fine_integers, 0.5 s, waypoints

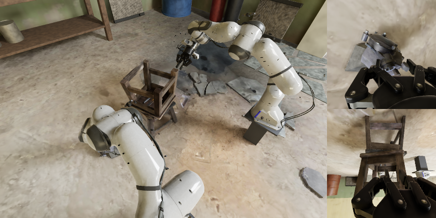R 651 -290 430, -6 79 -61, -100 -8 0, 34. L 694 443 120, 36 13 -92, 92 15 38, 74. Camera -89 596 1214, 48 -47 -74, -69 -72 0
65148,-29048,42985,-17510,16206,8586,3392,69443,44256,12034,18699,22247,5032,7366

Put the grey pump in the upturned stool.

65137,-29048,42995,-17518,16207,8582,3389,69806,44211,16086,18746,22149,5139,3323
